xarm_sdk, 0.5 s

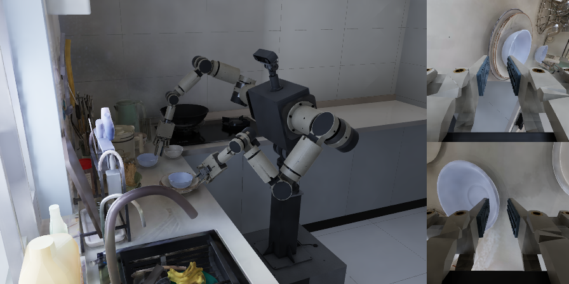R 636 -349 60, 31 -1 -95, -95 0 -31, 24. L 572 134 108, 24 -67 -70, 31 -63 71, 24. Base. Camera 1086 1556 832, -36 -87 -34, -93 38 0
right.set_servo_cartesian([636.1, -349.2, 60.4, -161.8, -0.2, -90.3])
right.set_gripper_position(273)
left.set_servo_cartesian([571.6, 133.8, 108.0, 134.3, 3.3, 23.2])
left.set_gripper_position(265)
base.move(0.0, 0.0, 0.0)

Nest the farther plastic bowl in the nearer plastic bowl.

right.set_servo_cartesian([639.1, -349.0, 54.2, -161.8, -0.2, -90.3])
right.set_gripper_position(280)
left.set_gripper_position(281)
